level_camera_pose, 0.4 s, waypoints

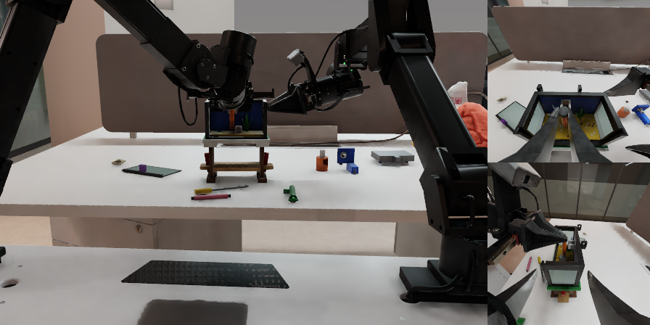R 63 99 954, -97 26 0, 0 2 100, 77. L -26 91 942, 0 26 97, 100 1 0, 14. Camera 264, 0 23 97, 100 0 0
R516525488403526500500502600077 L493523485500526597600501500014

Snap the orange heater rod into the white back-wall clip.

R513524489404526500500500600078 L493523485500526597600501500000
